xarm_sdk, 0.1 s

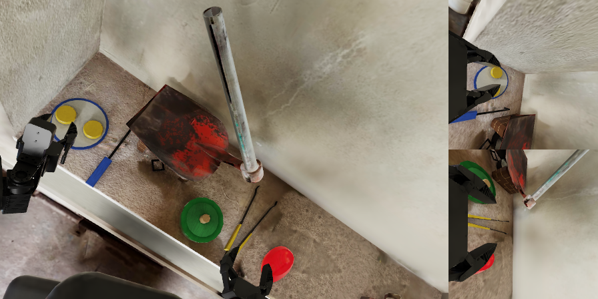R 277 -375 136, 93 -24 -27, -25 -97 -1, 94. L 457 201 130, 86 -1 -51, -3 -100 -4, 46. Camera 144 53 1004, 40 -29 -87, 19 -90 39
right.set_servo_cartesian([276.5, -375.4, 136.4, -178.2, -74.4, -16.0])
right.set_gripper_position(850)
left.set_servo_cartesian([456.7, 201.0, 130.4, -175.1, -59.1, -6.2])
left.set_gripper_position(417)

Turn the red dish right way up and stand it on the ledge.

right.set_servo_cartesian([280.0, -396.9, 127.7, -178.3, -74.4, -19.3])
left.set_servo_cartesian([478.1, 197.3, 121.5, -173.2, -56.8, -6.8])
left.set_gripper_position(267)
